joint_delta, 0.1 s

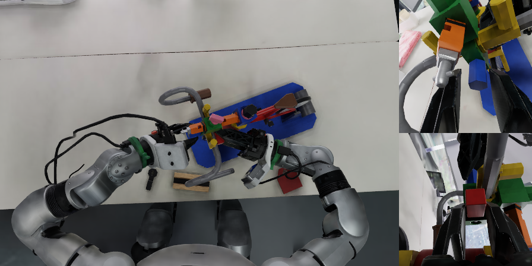R joints -45 -58 50 19 -33 -58 -34, 276 -38 174, 24 95 19, 9 -22 97, 16. L joints -51 68 -32 -40 -47 39 -21, 276 19 187, 44 -78 -46, -86 -22 -46, 23. Camera 176 -7 862, 15 2 -99, 3 -100 -1

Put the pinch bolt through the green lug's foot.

R500500500500500500500484 L473476526538389566507499
